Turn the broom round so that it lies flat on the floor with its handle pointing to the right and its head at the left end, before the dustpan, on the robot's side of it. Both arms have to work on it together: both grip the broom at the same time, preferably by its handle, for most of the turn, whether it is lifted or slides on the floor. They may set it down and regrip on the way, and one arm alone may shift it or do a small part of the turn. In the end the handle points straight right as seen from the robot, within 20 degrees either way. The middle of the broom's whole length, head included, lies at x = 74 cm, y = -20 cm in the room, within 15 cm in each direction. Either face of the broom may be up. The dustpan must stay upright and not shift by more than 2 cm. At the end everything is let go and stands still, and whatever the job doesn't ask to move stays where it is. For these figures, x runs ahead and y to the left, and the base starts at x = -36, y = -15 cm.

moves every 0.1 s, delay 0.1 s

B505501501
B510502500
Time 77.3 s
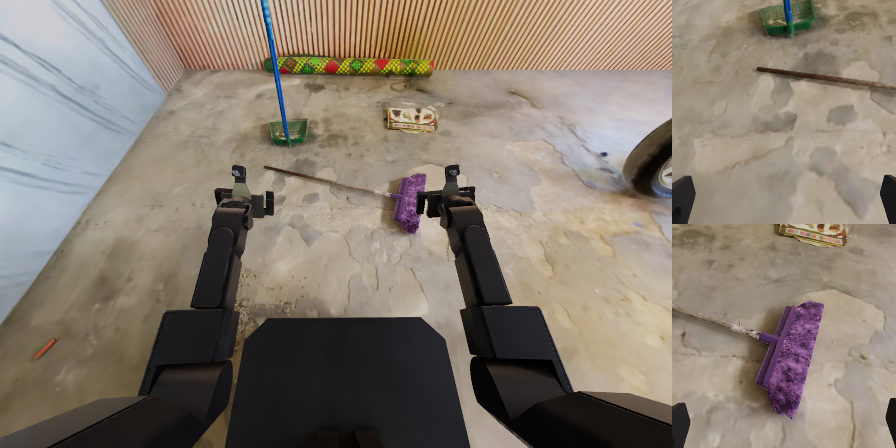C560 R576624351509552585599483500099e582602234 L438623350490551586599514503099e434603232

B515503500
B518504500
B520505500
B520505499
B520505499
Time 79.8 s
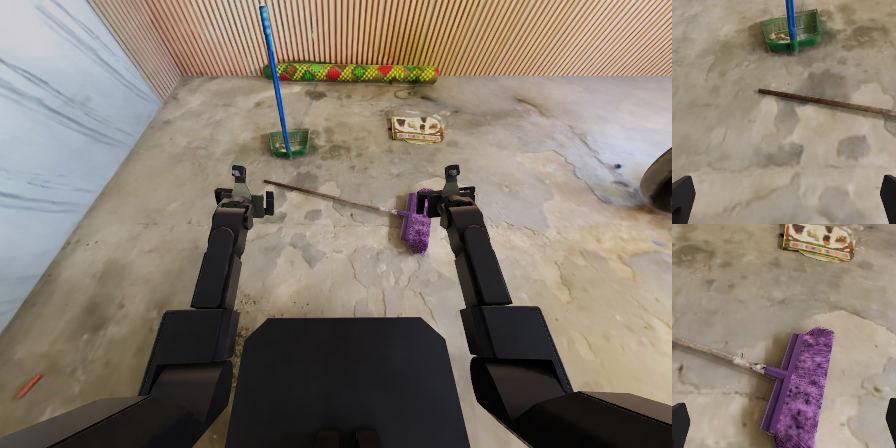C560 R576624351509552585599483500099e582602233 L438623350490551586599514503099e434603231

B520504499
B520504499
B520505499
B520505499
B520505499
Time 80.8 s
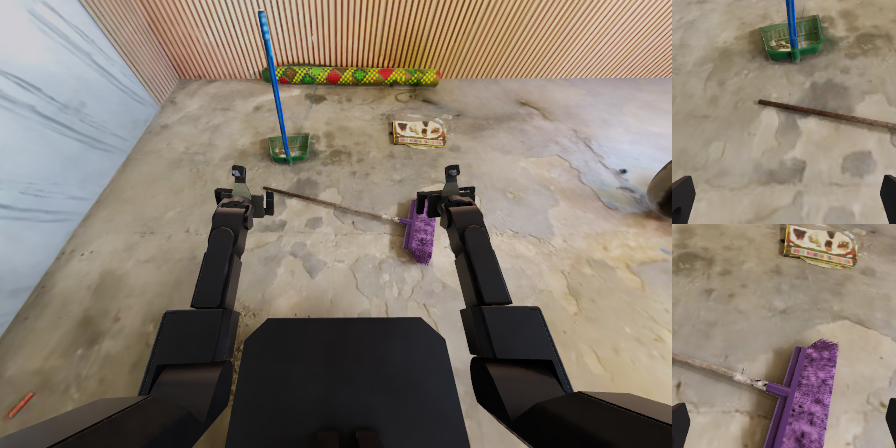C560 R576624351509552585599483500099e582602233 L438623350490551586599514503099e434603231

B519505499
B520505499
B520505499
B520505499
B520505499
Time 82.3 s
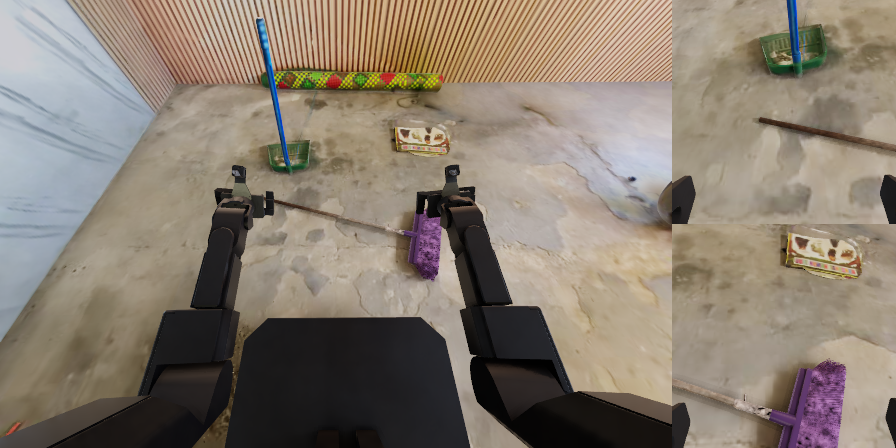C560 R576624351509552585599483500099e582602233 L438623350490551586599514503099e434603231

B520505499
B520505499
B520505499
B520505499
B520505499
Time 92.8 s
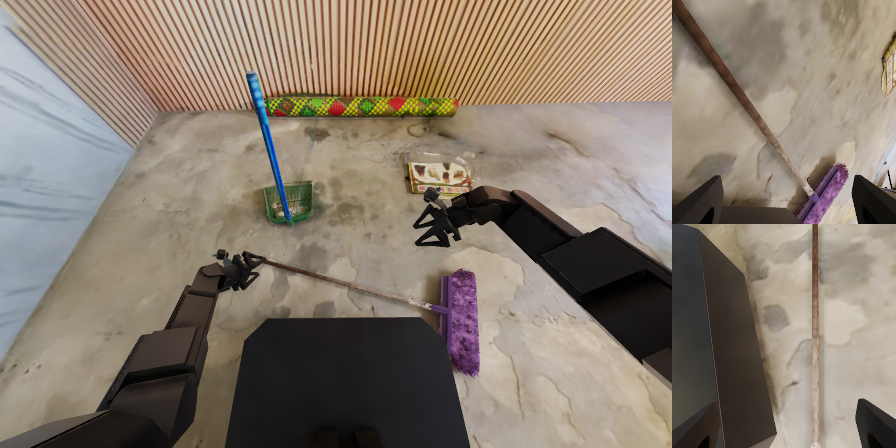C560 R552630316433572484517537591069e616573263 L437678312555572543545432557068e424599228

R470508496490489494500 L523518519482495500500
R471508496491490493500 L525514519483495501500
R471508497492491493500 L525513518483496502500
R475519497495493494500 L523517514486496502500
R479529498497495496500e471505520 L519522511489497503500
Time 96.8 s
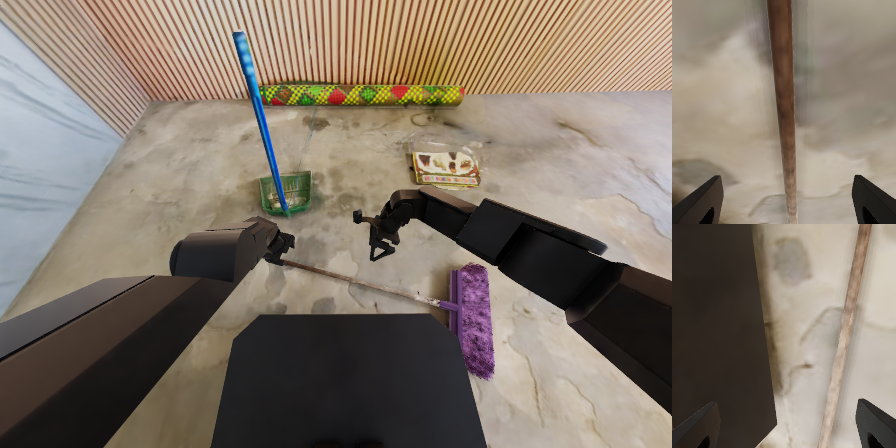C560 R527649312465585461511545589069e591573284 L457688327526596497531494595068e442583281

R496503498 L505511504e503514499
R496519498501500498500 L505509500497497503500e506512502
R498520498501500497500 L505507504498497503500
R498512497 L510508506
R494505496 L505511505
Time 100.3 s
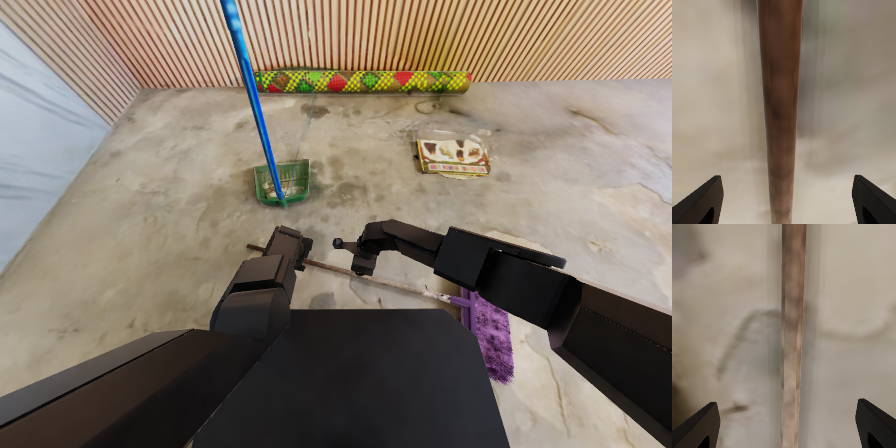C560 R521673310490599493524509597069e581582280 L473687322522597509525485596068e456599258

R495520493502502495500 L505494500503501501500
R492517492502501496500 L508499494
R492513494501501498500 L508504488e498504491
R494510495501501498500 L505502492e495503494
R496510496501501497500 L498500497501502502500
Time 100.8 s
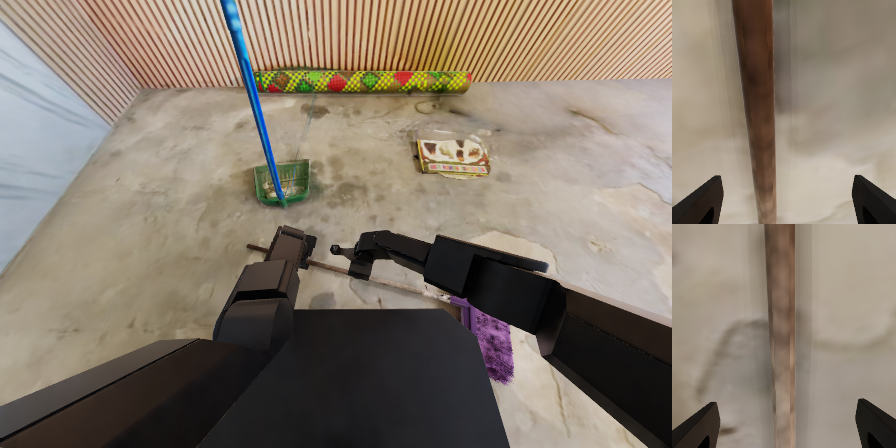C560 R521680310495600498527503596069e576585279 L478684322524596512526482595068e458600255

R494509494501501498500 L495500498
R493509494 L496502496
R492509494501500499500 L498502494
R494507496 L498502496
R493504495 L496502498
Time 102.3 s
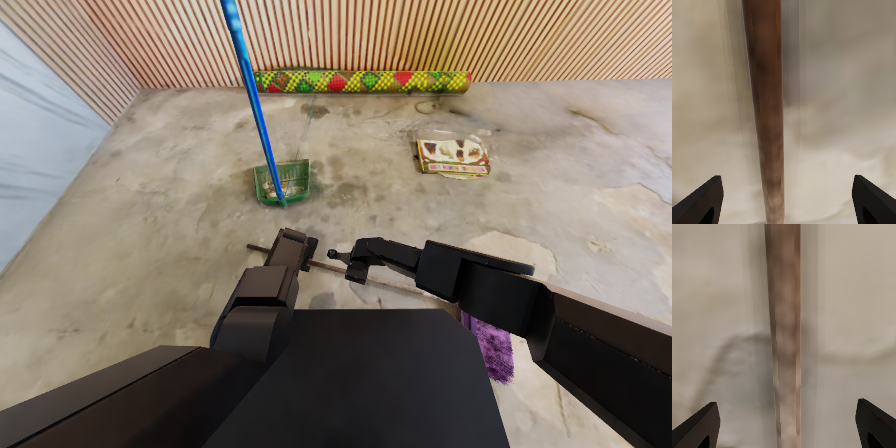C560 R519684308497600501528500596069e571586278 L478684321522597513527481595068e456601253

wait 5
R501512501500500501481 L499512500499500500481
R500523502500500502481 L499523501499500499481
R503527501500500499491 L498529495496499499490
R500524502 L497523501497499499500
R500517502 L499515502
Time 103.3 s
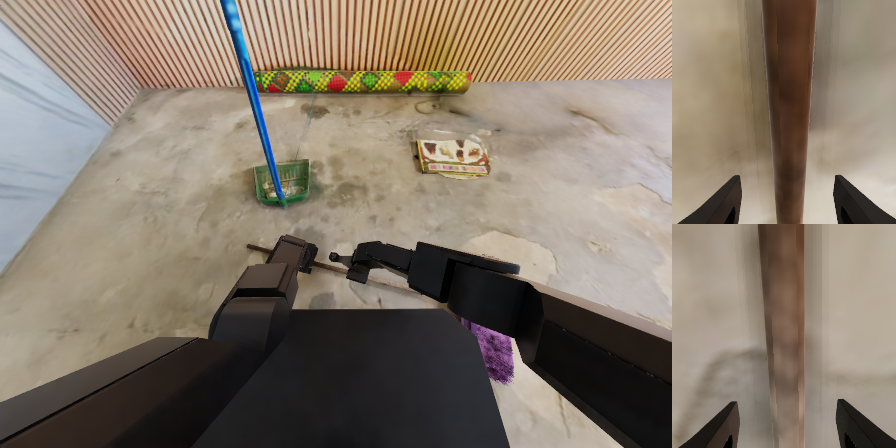C560 R519693308494600501528501596049e566587278 L477694320523596513527481594049e456599257

R503511502 L500511497
R503505503500500499460 L501506497498499499460
R501501504501499500460 L501502500499499500460
R497499504501499500466 L500498506501499500466
R496499504501500500482 L501498504500500500482
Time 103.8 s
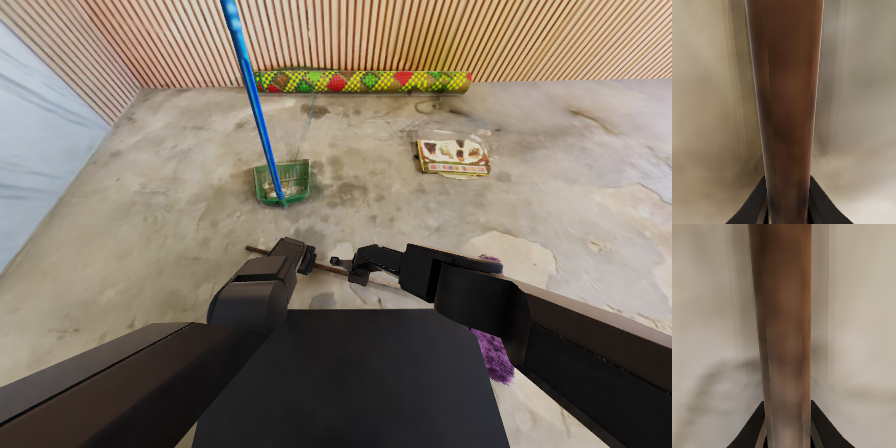C560 R520696307495600500528501596018e561587279 L477697319523597511527483595018e455597262

R496499504501500501482 L501498504500500500482
R496499504501500501482 L501498504500500499482
R496495504502500500490 L501494506502500499490
R497491506504500499490 L501489508504500499490
R498482510507500500490 L503480513508501498490
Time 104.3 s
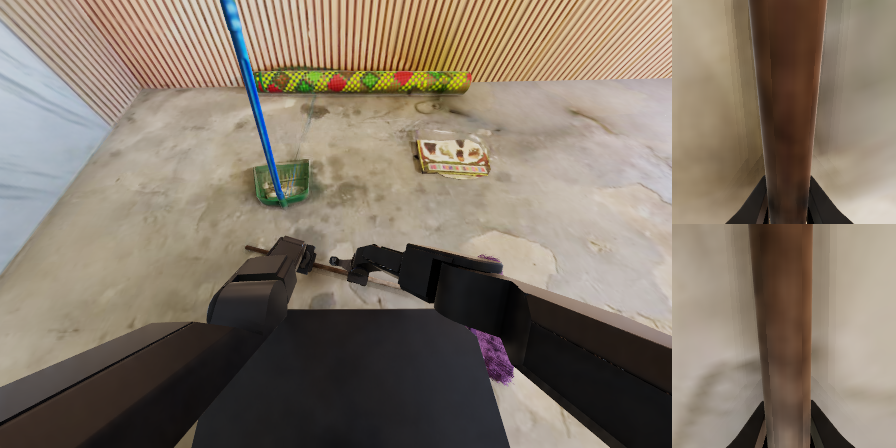C560 R519695308497600503528498596019e563587278 L476695321522597511526483595018e455598260

R502475511509500500490 L507474514511501497490
R503465513512500499490 L507464516515501497490
R503457515514500499490 L507457518517501496490
R500449518517499500490 L506447521519500496490e494510467
R498444518518499500490 L505441524521500497490e492508472
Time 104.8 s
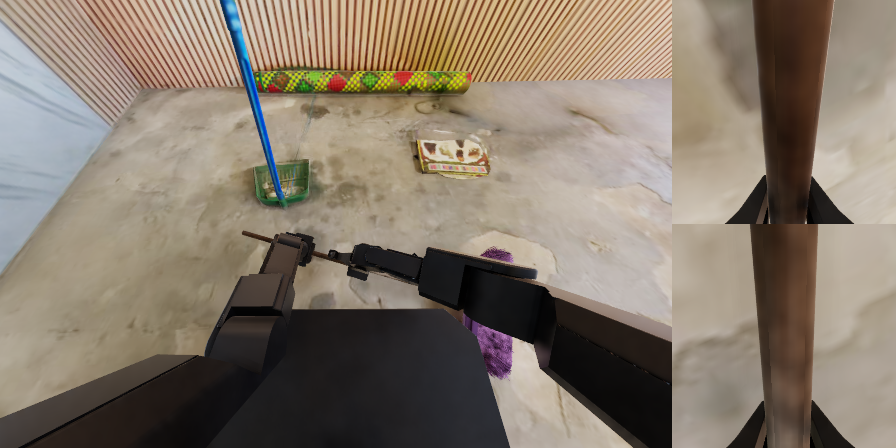C560 R522679315505597525529475592018e576587276 L479677328528590532526461588018e455603247

R493441517518498502490e529497492 L500437524521501498490
R490441516517497502490e524497493 L497438521520500499490
R490441516517498504490 L496438519520500499490
R490442513516498504490 L497440516518500500490
R489441514516498504490 L497439517517500501490
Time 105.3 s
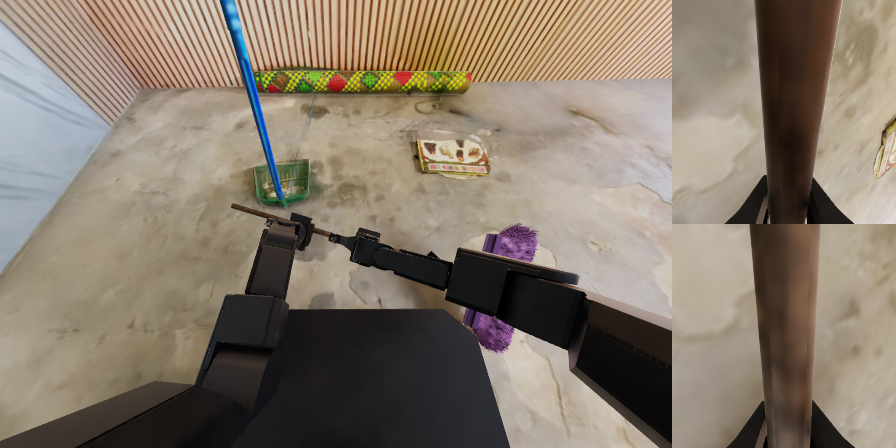C560 R523654325507584553528447580018e588584274 L480648336532575558525435571018e453605237

R489441514515498505490 L496438517517501501490
R488440516515498506490 L496436518517501502490
R488440515515498506490 L496436516516501503490
R489442514514498506490 L497436516516501503490e488498511
R489441515514498507490 L497434518516501504490e486496517
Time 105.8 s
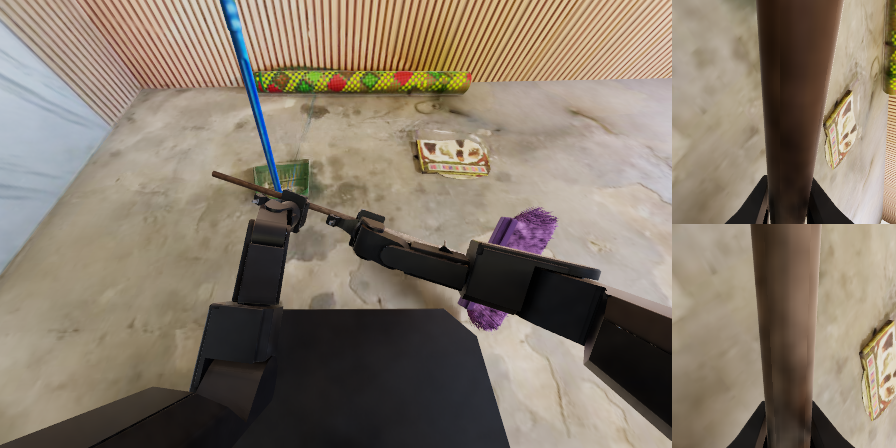C560 R521631332504570572532431565018e592581276 L479621343530561574529421553018e450605238

R488441515513499508490e505496502 L496433518515502506490
R488442513513500508490e503498501 L497432518514502506490
R488445511512501509490 L498434517512503507490
R487448511511500510490 L495436515511502508490
R484446513511500511490 L494433517512503509490
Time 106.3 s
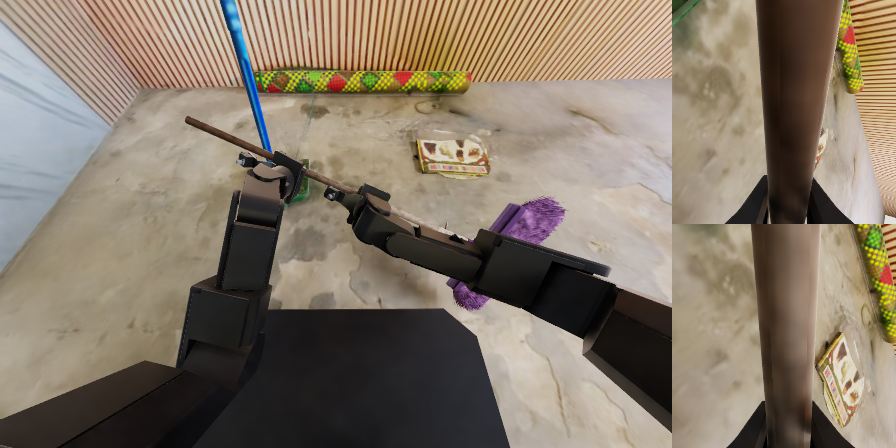C560 R519608339501556583543425550018e593579277 L479592350528550582541416537018e443600251

R483445513510501511490 L494432517512503509490
R483448512509502512490 L495433517511504511490
R483449512509503513490e485505504 L497433517510504512490
R482450512509504514490e480508503 L499433518510505513490e479459551
R482453511508504515490 L501436518509506514490e480454549
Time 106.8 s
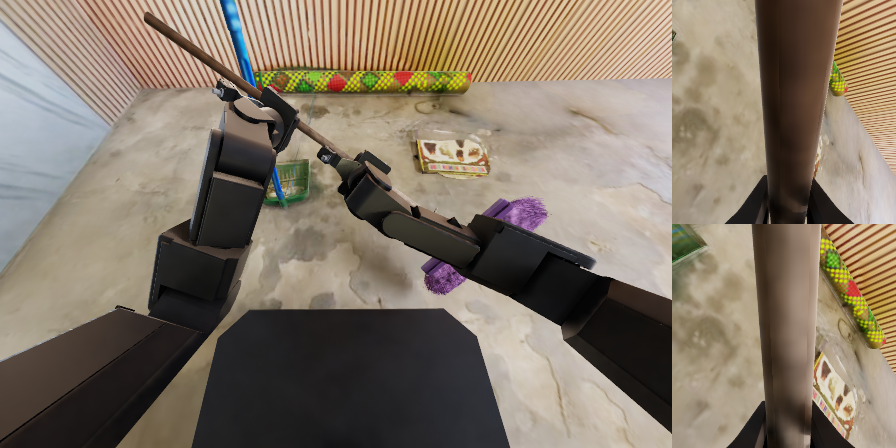C560 R513586347498543590561429535018e587579281 L478561358526543586560422520018e432584274

R483457510506504516490 L504441518507506515490
R482457511506505517490 L505439520507507517490
R480460513506506518490e466508505 L507443522507507518490
R480465513505507518490e462509503 L506450522505506518490
R481475512503507518490 L509462521503506518490e498451525
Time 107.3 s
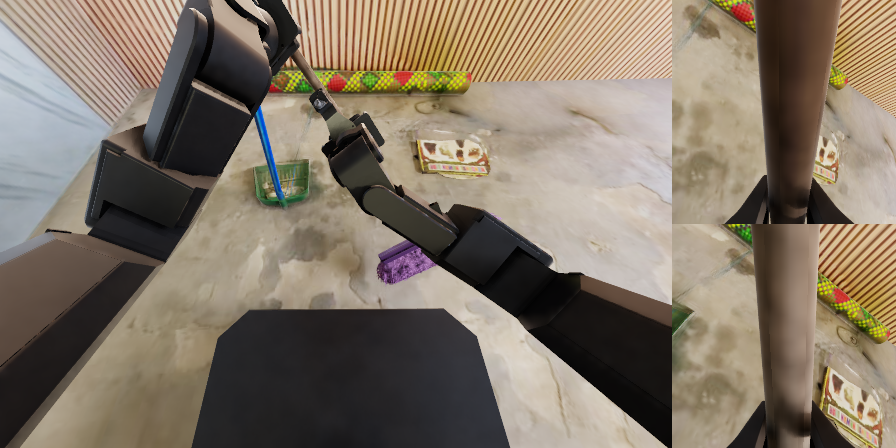C560 R506569354499535594583448520018e575581283 L482534366527543586581442503018e423558294

R483479512503507518490 L511469521503506517490e502459520
R490488508502504510490 L507485515501503509490
R490491508502503510490 L509488516501503510490
R491492512502506515490 L515488518501506514490
R486499515502506519490 L520493523501505518490
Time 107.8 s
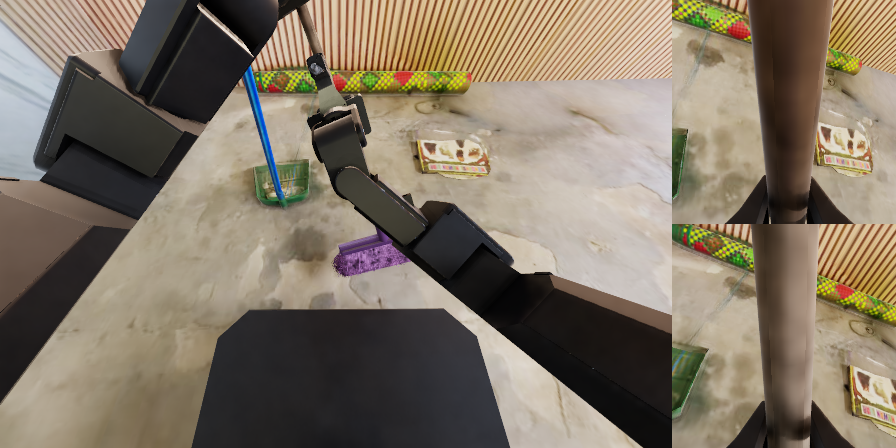C560 R501564360502532595595470508018e562584283 L488524373526546585593465491018e423541302

R489505516502505518490 L520503524501504517490
R495507510500503511490 L515509517500502510490
R497507507500501507490e497498503 L510512513500500506490
R498506508502501507490e501497504 L510509511501500506490
R501506508502501505490 L510508511501499506490
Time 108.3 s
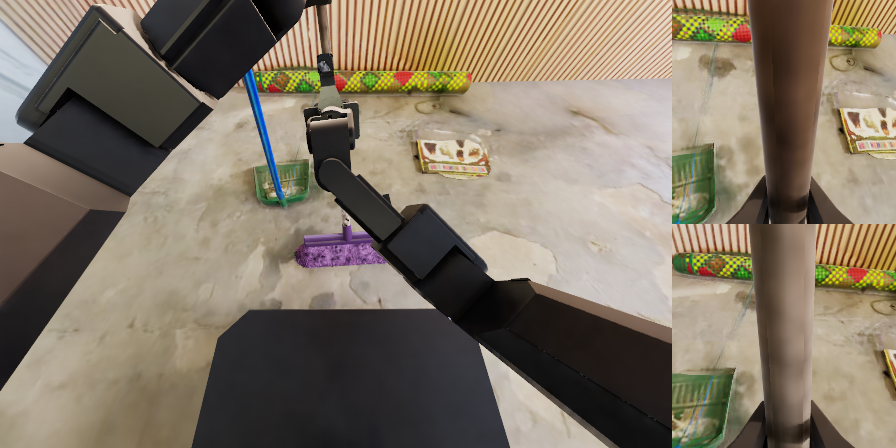C560 R499570366501532595600491502018e554585281 L495528380521551583598485485018e427533306

R502503507502501504490 L509504510501499504490
R502501506502501504490 L509503508501500503490
R499500504501500504490e503497505 L507503507501500503490
R497499503501500504490e503495507 L507503506501500503490
R500499504502500503490 L505501507501500502490
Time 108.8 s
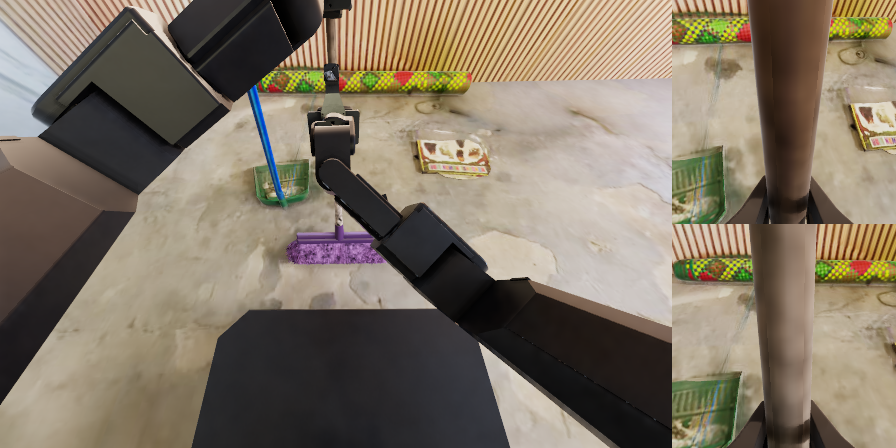C560 R499575368500533594600498500018e554585281 L498532383518552583598491484018e430533307

R501496505503500502490 L506498506502500502490
R502497504502500503490 L507499506
R502496503 L506497504
R501495501e505497505 L505496503
R500493500e505496505 L504495502
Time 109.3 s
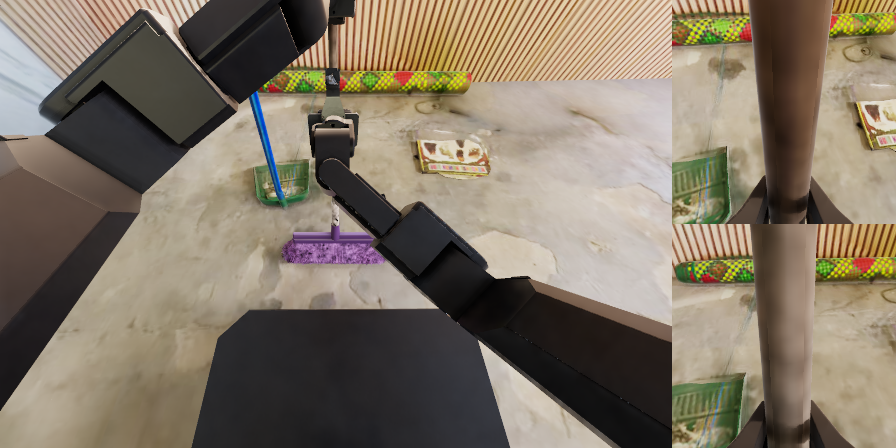C560 R499576370500532595600500500018e554585282 L500534384517552583598494484018e432532308

R500492500 L503494502
R501491500 L503494502
R501491501 L503493502
R500492500 L503494501
R498493499 L501495501
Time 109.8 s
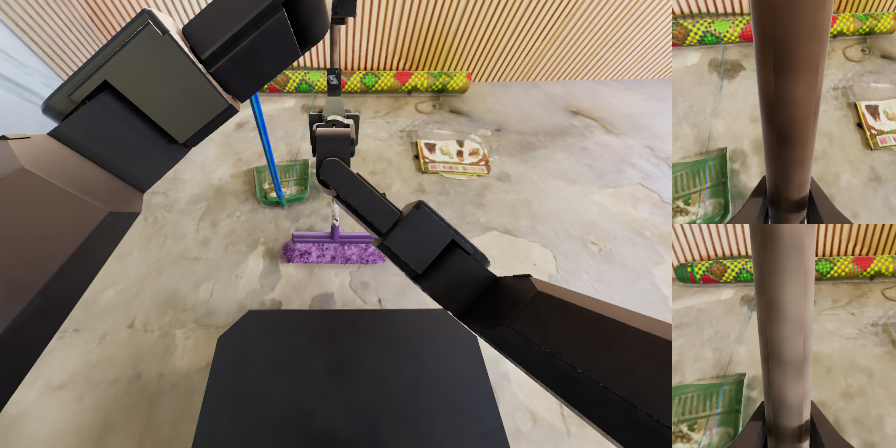C560 R500575370500531595600500499018e555584282 L500533384517552584598493484018e432532308

R498496499 L500498501
R497497499
R498497499
R498497499
R498497499
R497497499
R498497499
R498497499
R498498499
R498497499
R498497499
R498497499 B497499505
R498498499 B494498511
R497497499 B491497516
R497498498 B488495518
R497498498 B487494520
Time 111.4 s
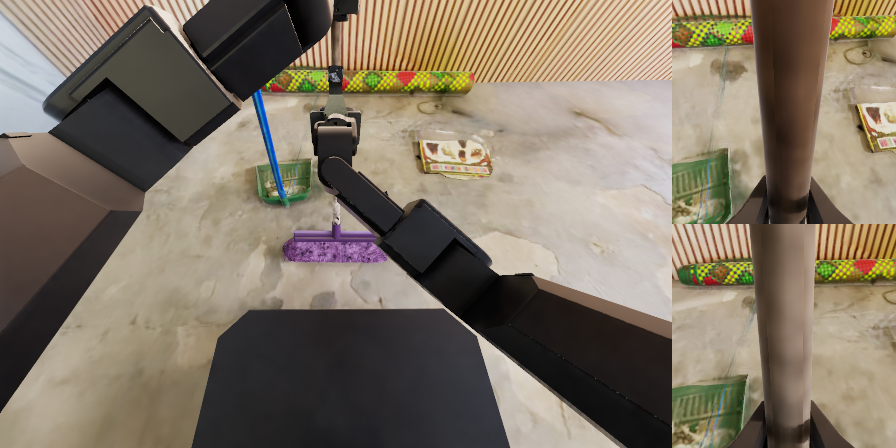C560 R500575370501531595600500499018e556584283 L501532384518551584598493484018e433532308

R497498498 L498500501 B486494520
R497498498 B486494519
R497498498 B486494519
R497498498 B487494519
R497498498 B487494519
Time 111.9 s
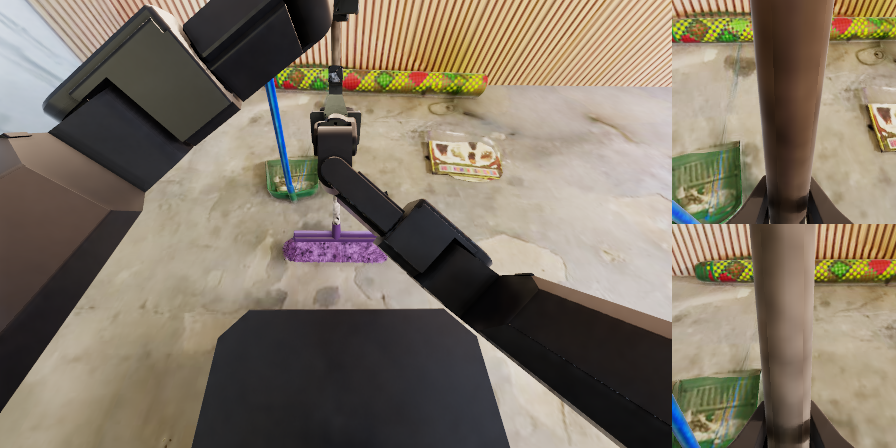C560 R500575370501531595600500499018e555584283 L501532384518551584598493484018e433532308

R497498498 L498500501 B487494520
R497498498 B487493520
R497498499 B486493520
R497498498 L498500501 B486493520
R497498498 B486494519
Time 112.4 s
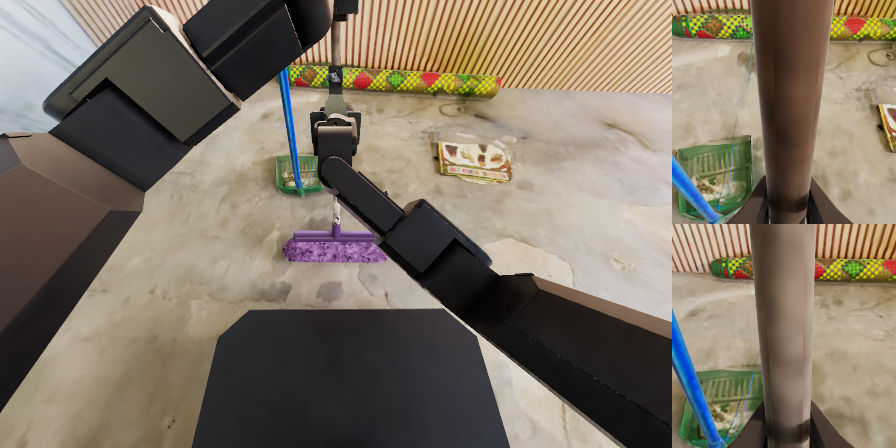C560 R500575370501531595600500499018e556584283 L501532384518551584598493484018e433532309

R497498498 B490495514
R497498498 L498500501 B493497508
R497498498
R497498498
R497498498
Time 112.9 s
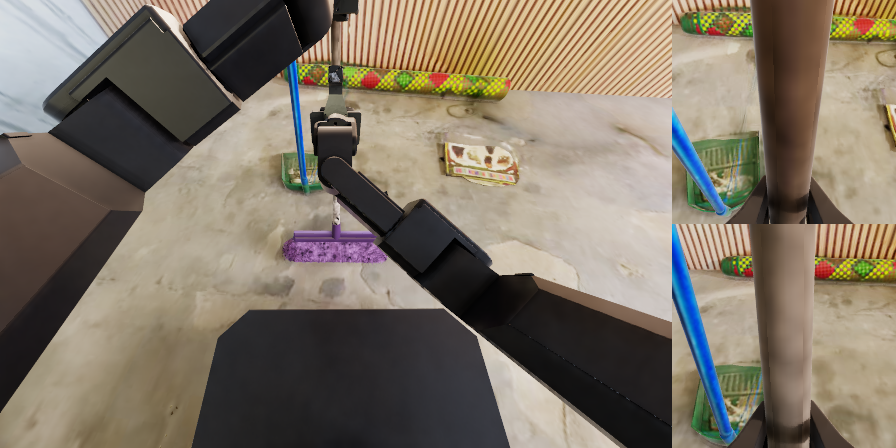C560 R500575370501531595600500499018e555584283 L501532384518551584598493484018e433532308

R497498499
R497498498
R497504498 L498506501
R497510499 L498512501
R497514498 L498517500
R498516498 L498518499
R498514497e503500501 L498514499499500501540
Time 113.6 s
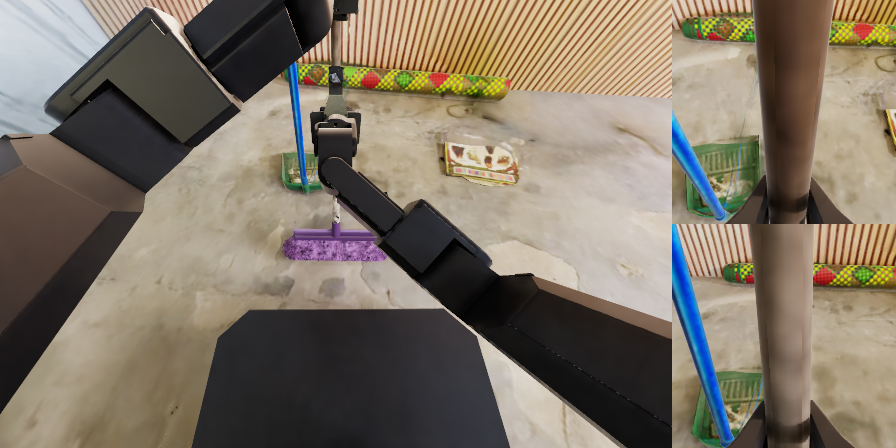C560 R500575371500528596600501500018e555584283 L501533385518550585598493484018e433533308

R498510498e504497504 L499509498499500501540
R499506499 L500508493498501501540
R505499503 L502507488498501501521
R507499504 L500503480499502502507
R507499504 L500500473499503502500
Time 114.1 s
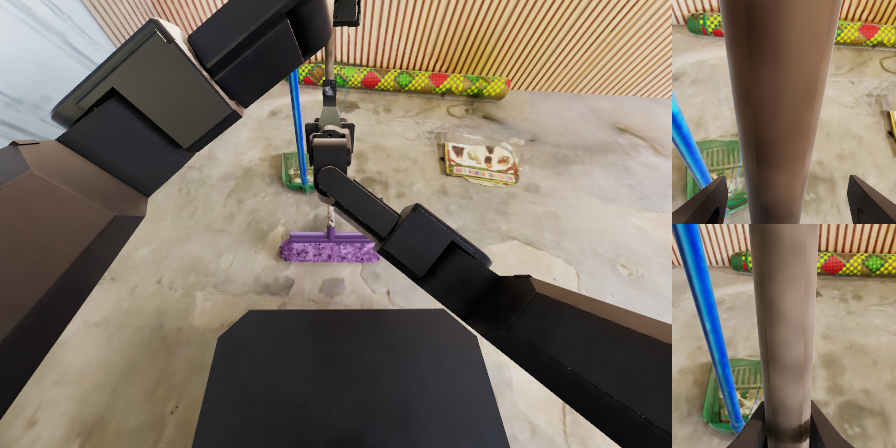C560 R497579368497531595600502502018e556584283 L500533383516550585599492486064e431534307

R506499504e506494507 L486500471500503502500
R505500503e506494508 L477502472500503502500
R501500503 L477506477
R498504499 L476511481499501502500
R497505498 L474516481
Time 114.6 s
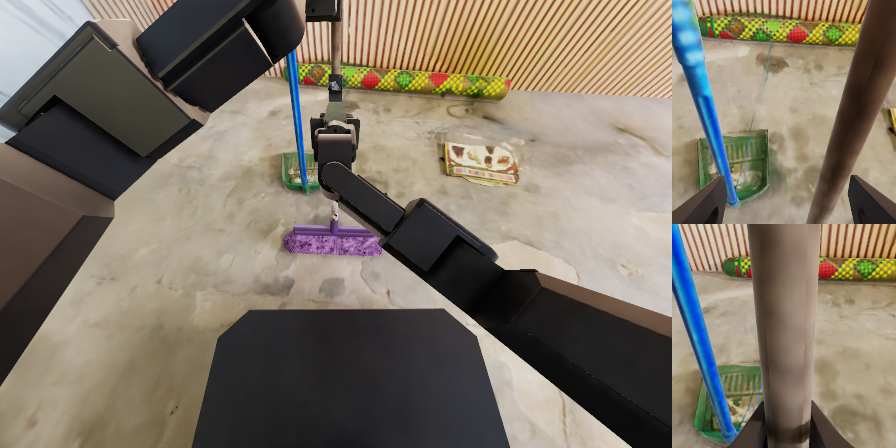C560 R500578370500530596600501500018e558582285 L491529374516548586599492486064e421533303

R498505499 L466521481498501502500
R499504499 L477521486497501502500
R500504500e504495506 L482523488498501502500
R499504499e504495506 L480527488
R500503500 L470536487497500502500
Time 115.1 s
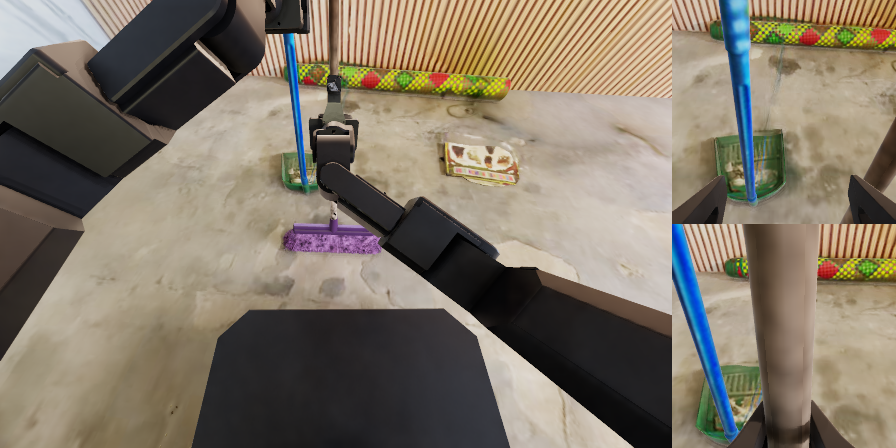C560 R499578370499530596600501501018e558581285 L478533370515546587599494486064e411536297

R501503500 L475529491496498502500
R502503500 L484527490497500502500
R501503500 L486532488499501502500e487524481
R501502500 L477543486497500502500e482529474
R501502500 L482537488496499502500
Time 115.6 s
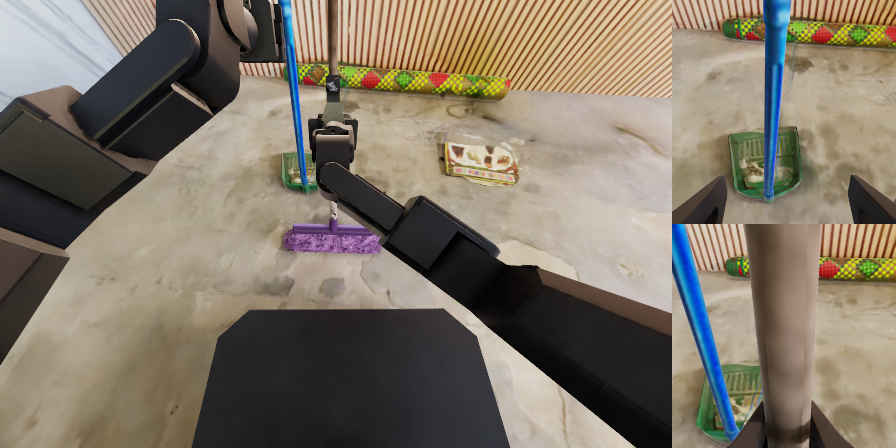C560 R499578370499529596600501500018e558581286 L465544368510545589599496491064e403544289

R501502500e504495505 L488531488497499502500
R501502500e505495506 L491533486500500502500
L486543483499499502500
L488541484495500502500
L494534484497500502500
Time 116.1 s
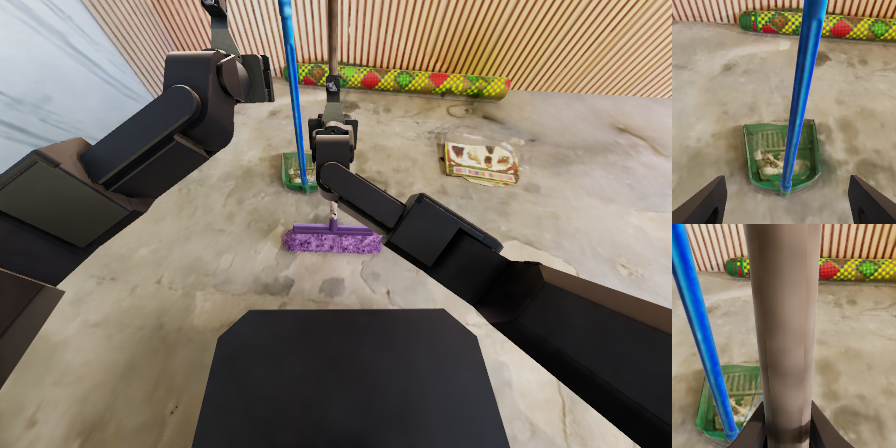C560 R499578370499529596600501500018e559580287 L458558365505546589600497496064e399553281

L495533484500499502500
L494545480498499503500
R501502500 L496541482495500502500
L499537483496500502500
Re503496505 L499539482499499502500
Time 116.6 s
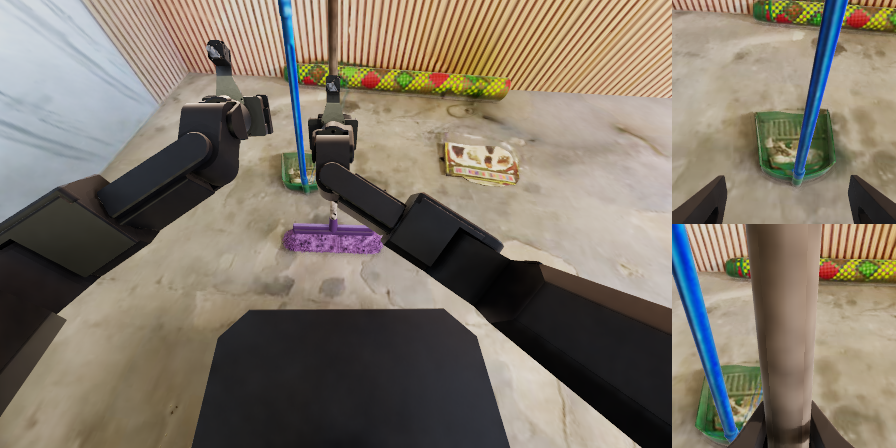C560 R499578370499529596600501500018e559579288 L455567362500541591600498501064e398560274

Re504495505 L500548479498499503500e503528479
L504544480495500502500e503523483
L507540483495500500500
L509537485499499500500
L508547481498499501500
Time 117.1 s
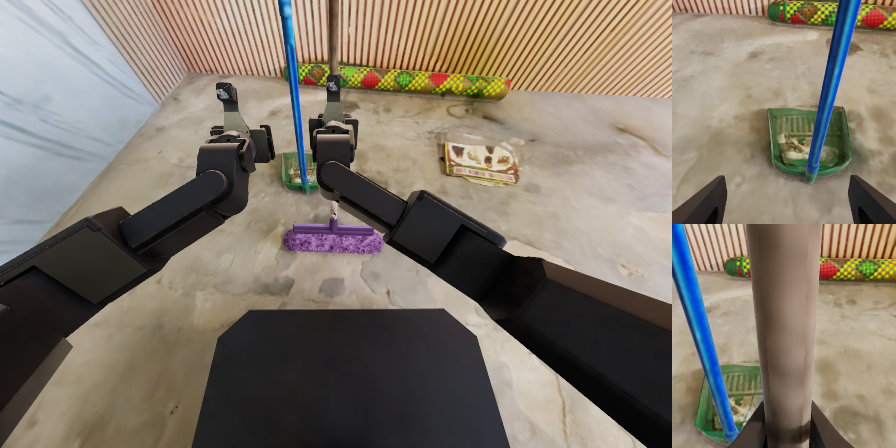C560 R499578370499529596600501500018e560578289 L452578357493536593600501507064e399568268

L509545481494501501500
L508540482495500501500
L510539482498499501500
L514547480497499501500
L513544480495500501500e513523483
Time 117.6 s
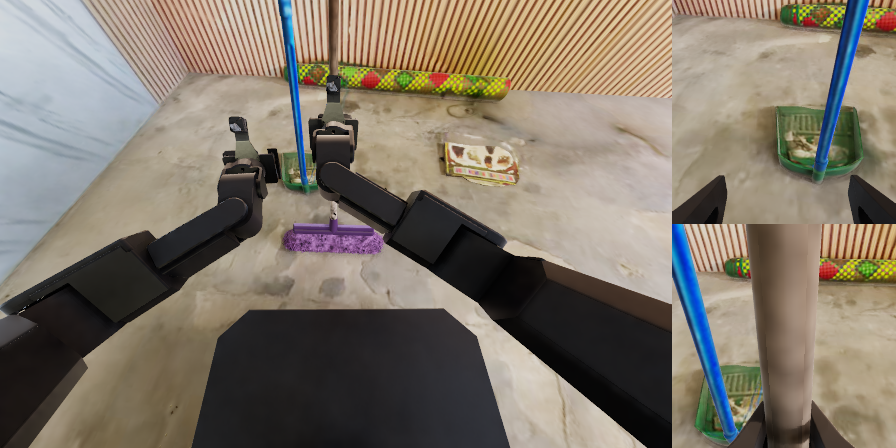C560 R499578370499529596600501500018e560578289 L454594352488535593599503512064e404576263

Re503496504 L513540482496500501500e514522484
Re503495505 L515540481498499500500
L517548478497498500500
L514538481495500500500
L515535483496500501500
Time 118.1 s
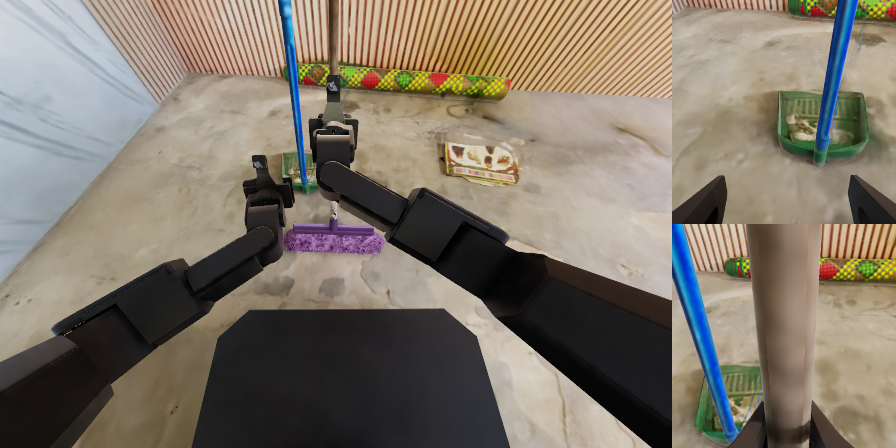C560 R499578370499529596600501500018e560577290 L459609346484535592599504516064e412586257

L518535483499499501500
L526545479496499500500
L520538479494500499500
L519531483496500500500
L524531483499499501500
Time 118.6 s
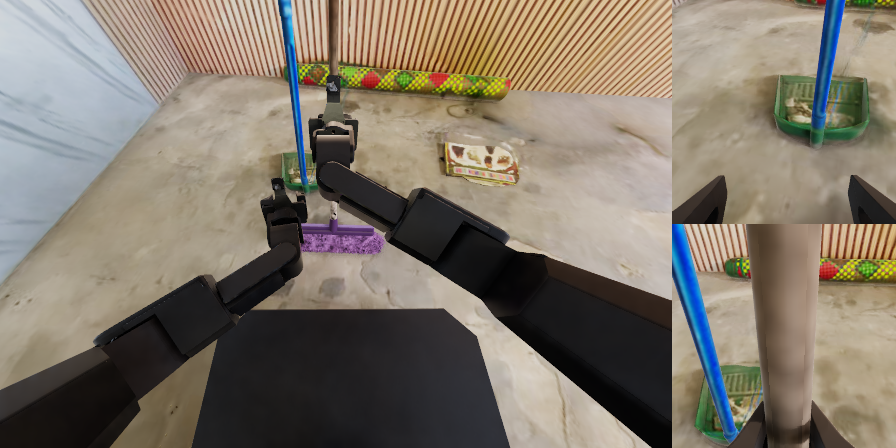C560 R499578370499529596600501500018e560577290 L463618344478531592598506521064e422593254

L534540479
L527533480495501499500
L522527484496500500500e523513487
Re502496504 L528525486498500501500
Re502496504 L540534481496499499500
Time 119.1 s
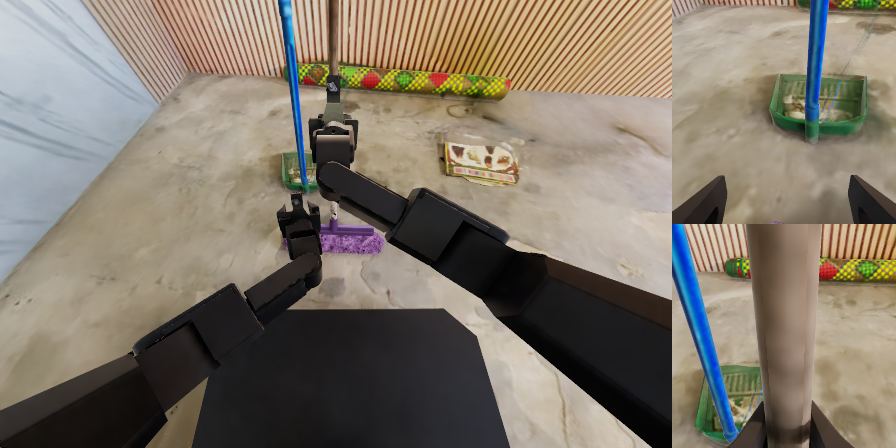C560 R499578370499529596600501500018e561576290 L473627341474529592596507525064e434598251

L531527483496501499500
R500498500 L527523485496501499500
L529520488
L539524486496501500500
L534518487496501498500
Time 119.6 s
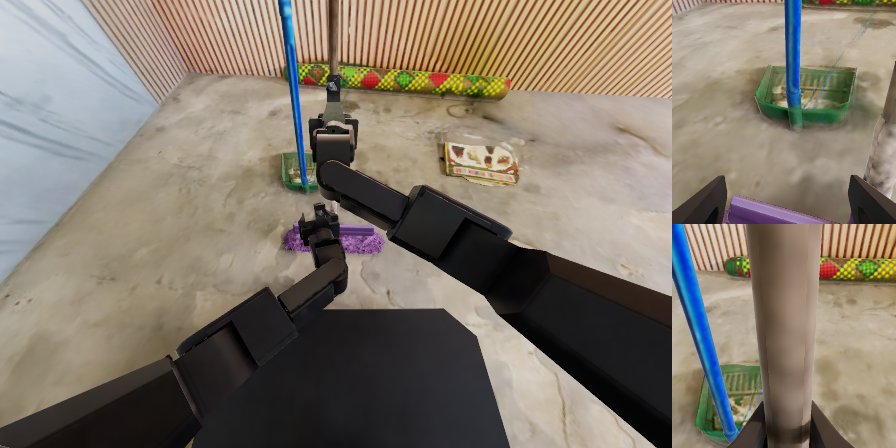C560 R499578370499529596600501500018e561575291 L489634338473528592596507526064e448601250

L524515490496501499500
L518513493497501500500
L519513494497501500500
L523510493497501498500
L519508493497501498500
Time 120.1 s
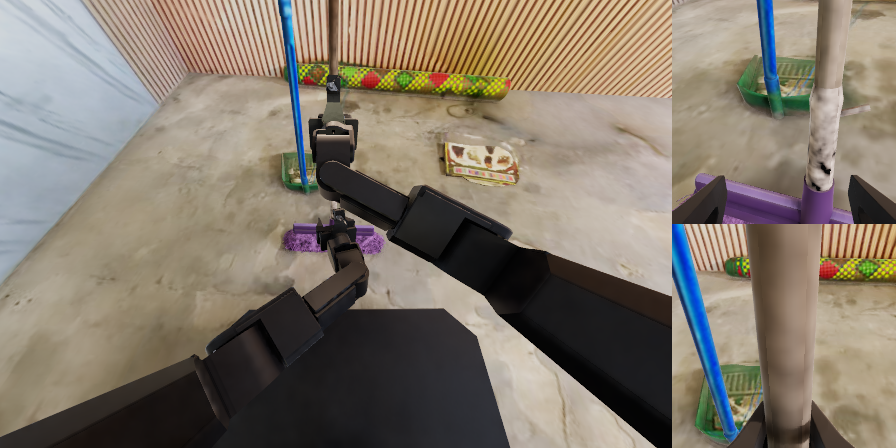C560 R499578370499529596600501500018e561575291 L498637336473530591596508526064e458602251

L513507495
L511506497
Re502496504 L513505497
Re502496504 L514505496
R500502501 L514505496
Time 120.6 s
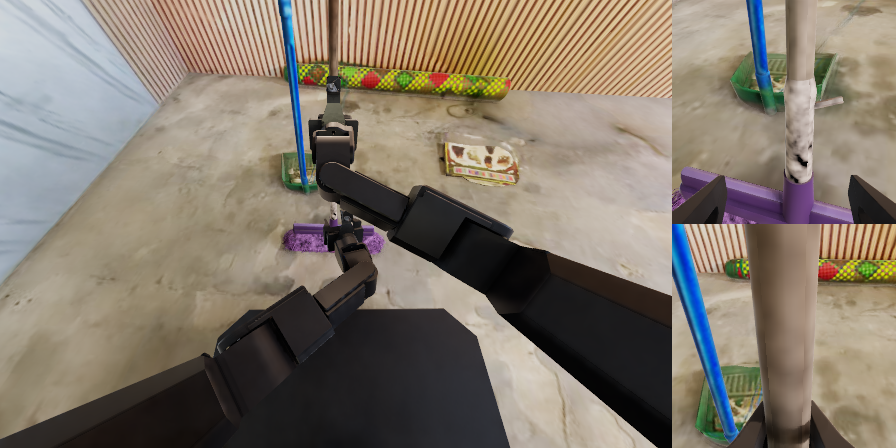C560 R499578370499529596600501500018e561575292 L501638337472531591596509526064e462601252

L510506495e503499503
L507505495e500500503
L506502497
L505503496
L504504495
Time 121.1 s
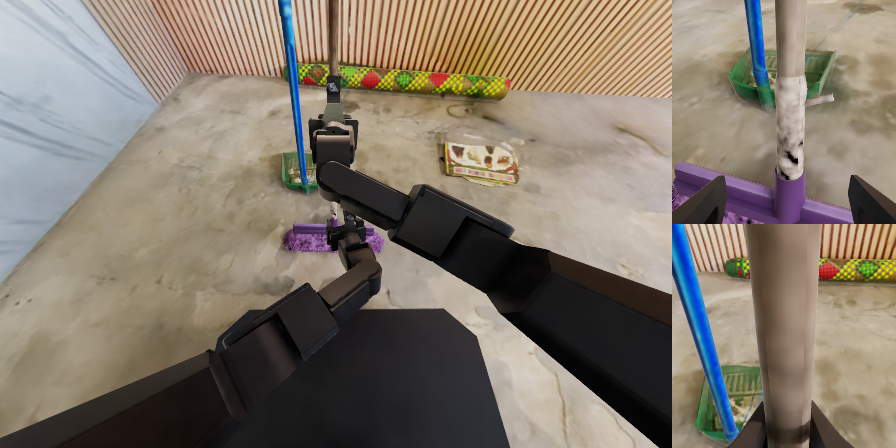C560 R499578370499529596600501500018e561574292 L502639337471532590596507528064e464601253

L504504495
L504503496
L502503496
L501502497
L500502499
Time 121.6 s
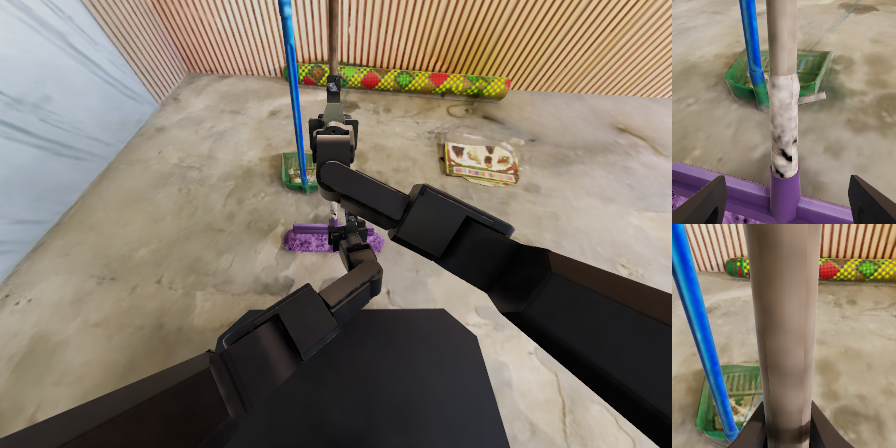C560 R499578370499529596600501500018e562574292 L504639336473532591596508526064e464601253

hold
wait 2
L495504514
L491507528
L485509532
L486508535
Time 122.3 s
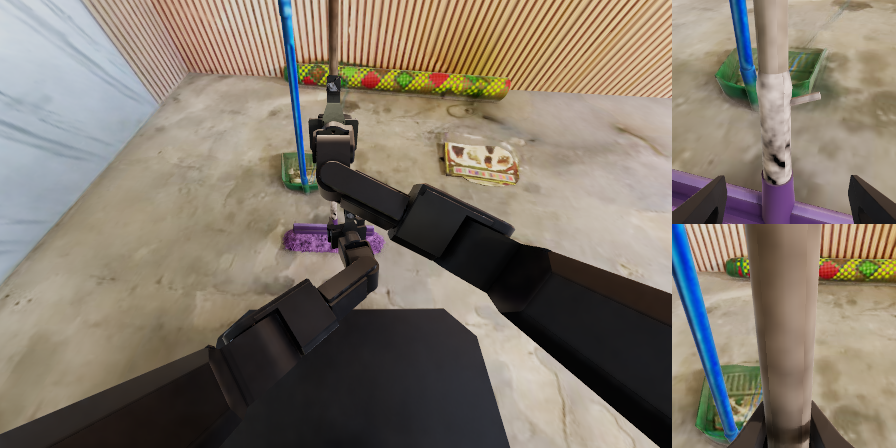C560 R499578370499529596600501500018e562574292 L501641344475532591597507525064e464599257

L489512533
L493513524
L497508517
L500509513
L500506508499499500460
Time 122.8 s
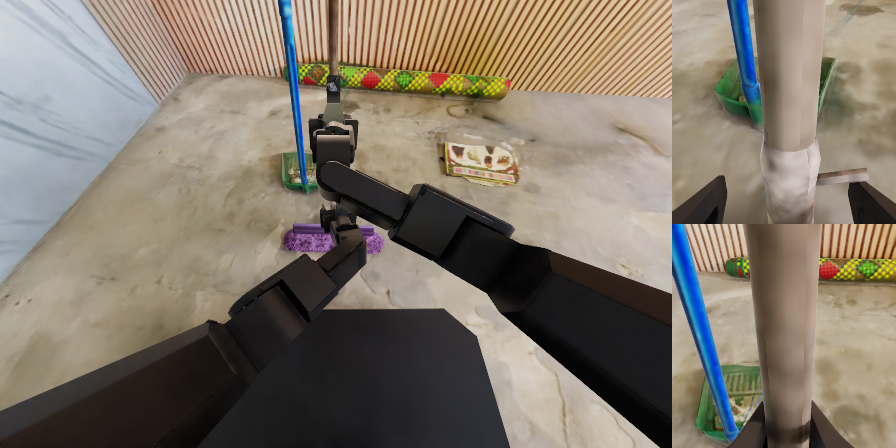C560 R499578370499529596600501500018e562574292 L497645355474532591597508525064e465595265

L501503503499499500460
L504502500499500499460
L504502499499500500470
L503501499500499500483
L503501499500499500483
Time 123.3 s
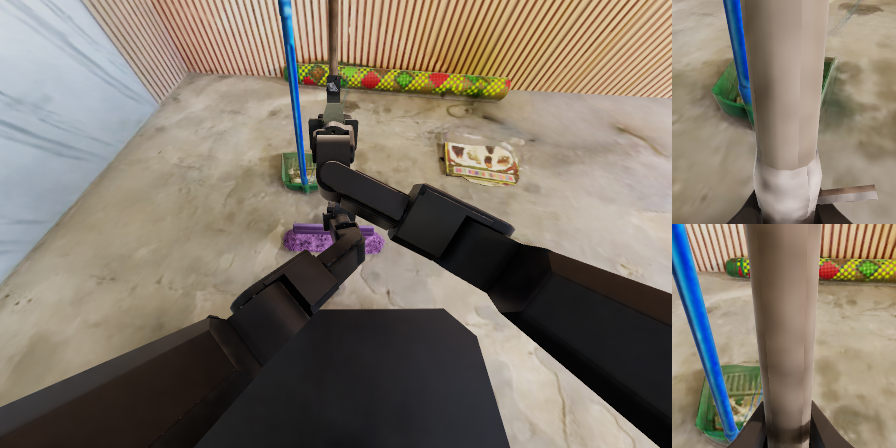C560 R499578370499529596600501501018e562574292 L497645357474532591597507525017e466594267

L503502499499500500483e501498504
R506498503498501501490 L505498498498502501490
R511495505496502502490 L506493497497504503490
R522490510494504505490 L511484496496506505490
R528487512493506506490 L513477496495507506490
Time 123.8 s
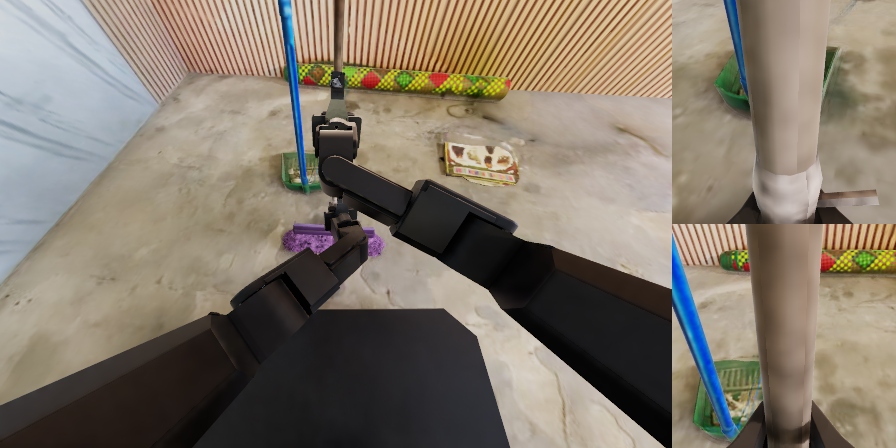C560 R503578372502536593600504497018e564572294 L498644354473539588596513523018e465593269

R533483514493507508490 L514475496494509506490
R533480516494506508490 L514471501495510506490
R529478515496506507490 L511469506498510506490
R531482515496507508490 L511471506497510507490
R533491514494508509490 L509476503494511508490e484476531
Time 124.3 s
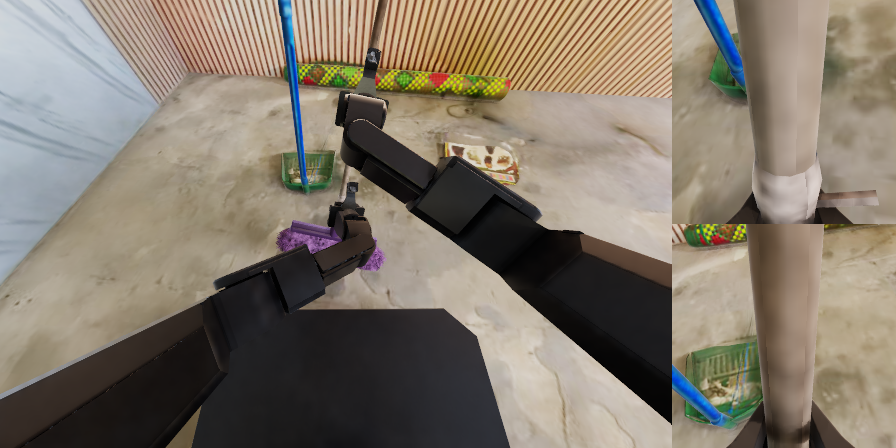C560 R518575377506552585598515484018e570568296 L502637351477550583595528509018e458588276

R529494512495507507490 L511481503496510506490
R528498512495507508490 L508482506497510507490
R531505512493509510490 L506487504494511509490
R526505509495507508490 L507488504496510507490
R522508507496507508490 L504490505497510507490
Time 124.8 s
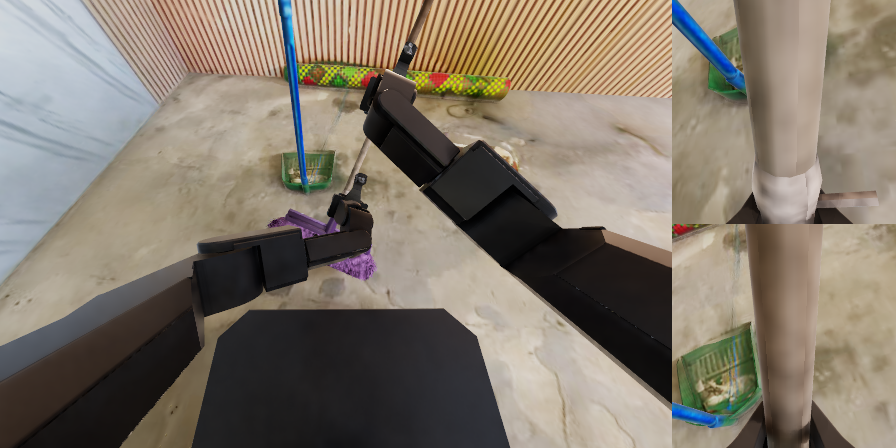C560 R532578382509564577591526468018e574567296 L504633351481559579591542491018e453580286

R526516506494508510490 L502495504495511508490
R522516505495507509490 L503496503496510507490
R519517504496507508490 L502499502496509507490
R522525503495508509490 L500503502495510509490
R521524502495508509490 L500503503496509509490
